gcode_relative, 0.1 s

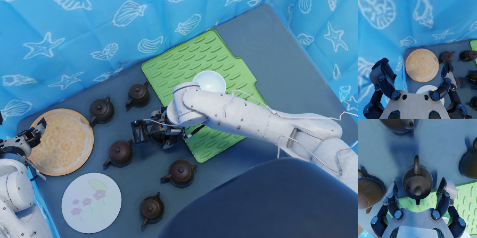R 417 -38 25, 9 36 -93, 97 -24 0, 104. L 560 293 223, 76 -12 -64, -15 -99 0, 120. Camera 193 21 1029, 23 -13 -97, -49 -87 0

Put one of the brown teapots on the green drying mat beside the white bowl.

T1 G91 G1 X0.0 Y0.3 Z-0.9 A0.0 B0.0 C0.0 S62.2
